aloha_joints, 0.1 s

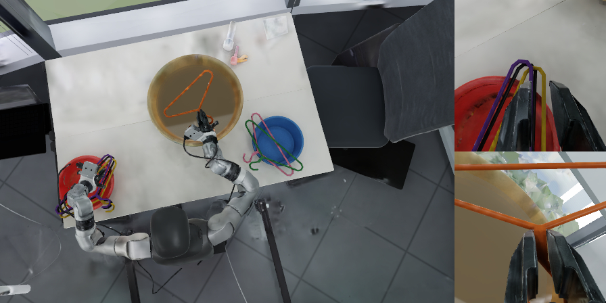R joints -64 -55 35 -15 33 51 -15, 444 -147 248, 99 10 -12, 15 -68 72, 10. L joints -28 74 16 -9 -30 71 -55, 318 271 181, 63 -33 -70, -50 -86 -5, 16. Camera 25 -171 1478, 20 -4 -98, -20 -98 0
[-0.492, 1.292, 0.285, -0.161, -0.531, 1.234, -0.952, 0.18, -1.110, -0.960, 0.612, -0.256, 0.569, 0.885, -0.260, 0.12]

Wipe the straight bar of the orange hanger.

[-0.492, 1.292, 0.285, -0.161, -0.531, 1.234, -0.952, 0.20, -1.265, -1.054, 0.918, -0.292, 0.304, 0.917, -0.152, 0.00]
